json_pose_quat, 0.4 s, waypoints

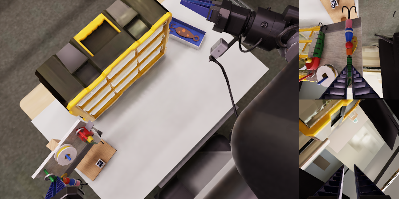R 370 -231 425, 90 44 -7, -27 66 70, 25. L 296 306 286, 59 -17 -79, 15 98 -9, 11. Camera 178 82 1016, 14 -14 -98, -71 -71 0
{"right": {"position": [0.370, -0.231, 0.425], "rotation": [0.557, 0.117, 0.722, 0.394], "gripper": 0.025}, "left": {"position": [0.296, 0.306, 0.286], "rotation": [0.319, 0.056, 0.944, -0.069], "gripper": 0.011}}

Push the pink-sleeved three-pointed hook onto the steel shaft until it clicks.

{"right": {"rotation": [0.557, 0.118, 0.722, 0.393], "gripper": 0.024}, "left": {"position": [0.303, 0.307, 0.279], "rotation": [0.319, 0.057, 0.943, -0.069], "gripper": 0.000}}
